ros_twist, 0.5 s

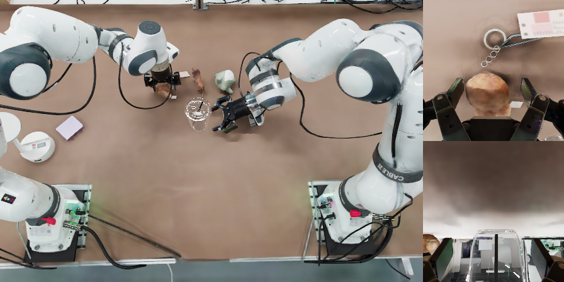R 336 -46 22, -11 85 -52, -99 -13 0, 85. L 492 149 18, -1 0 -100, 5 -100 0, 80. Camera -157 -17 1035, 37 -2 -93, -3 -100 1

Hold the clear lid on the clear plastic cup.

right_twist: {linear: {x: 0.000, y: 0.000, z: 0.000}, angular: {x: 0.00, y: 0.00, z: 0.00}}
right_gripper: {position: 0.085}
left_twist: {linear: {x: -0.059, y: -0.031, z: 0.179}, angular: {x: -0.56, y: 0.10, z: 0.65}}
left_gripper: {position: 0.062}
